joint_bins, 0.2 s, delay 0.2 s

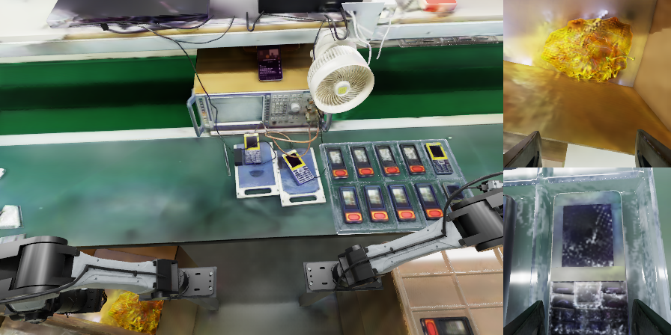R joints -80 129 94 -50 -38 -77, 175 -644 32, 62 5 -78, -1 -100 -7, 58. L joints 98 118 48 -21 6 97, -19 513 -90, 11 0 -99, 0 -100 0, 62. Camera -129 16 842, 51 -1 -86, -4 -100 -2

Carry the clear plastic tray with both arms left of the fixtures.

133 130 133 129 128 134 150 129 116 134 111 131 129 161
